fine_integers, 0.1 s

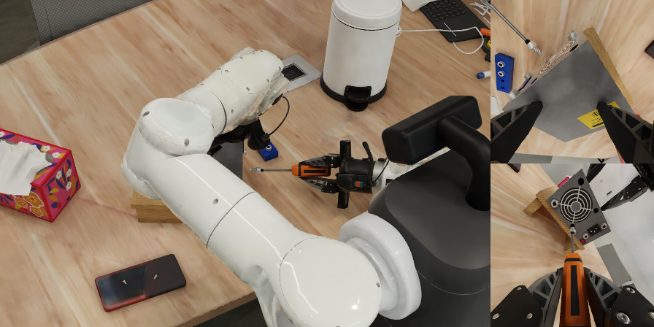R 443 -143 76, 79 55 -26, 48 -31 82, 24. L 532 25 165, 37 12 -92, -30 95 1, 75. Camera -272 488 1072, 58 -38 -72, -55 -84 1
44322,-14297,7626,16026,16739,17388,2383,53184,2453,16480,-4150,27177,925,7496

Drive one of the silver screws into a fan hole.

44502,-14177,7555,16017,16748,17333,0,53183,2454,16479,-4148,27177,930,7446
